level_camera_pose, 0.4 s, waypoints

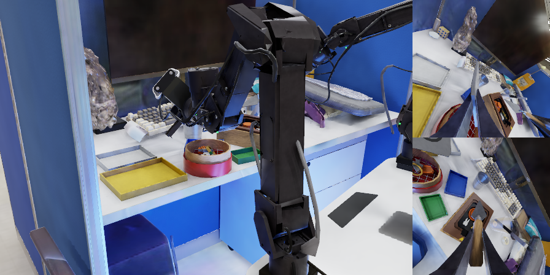R 183 274 1098, -63 66 40, 0 -52 85, 17. L -61 272 937, -38 15 91, 64 -67 38, 6. Camera 450, 0 36 93, 100 0 0
R546569525437566540500448585017 L485568484462515591564433538006

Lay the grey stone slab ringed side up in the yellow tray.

R530566530439568541462430561000 L473573474454533582522414547000
